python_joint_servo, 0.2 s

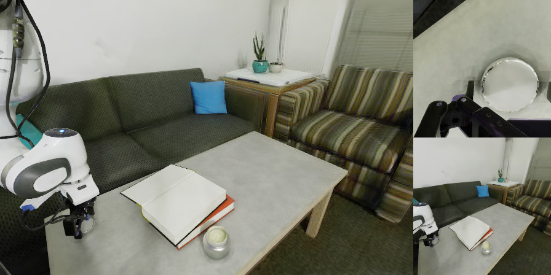R joints 27 80 7 -106 12 185 60, 362 261 8, -8 8 -99, 71 70 0, 85. Camera 275 -344 574, 67 58 -46, 65 -76 -1
arm.servo_j([0.472, 1.394, 0.117, -1.846, 0.212, 3.236, 1.049])
arm.gripper.move(0.085)

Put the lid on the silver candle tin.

arm.servo_j([0.463, 1.393, 0.119, -1.843, 0.205, 3.219, 1.032])
arm.gripper.move(0.045)
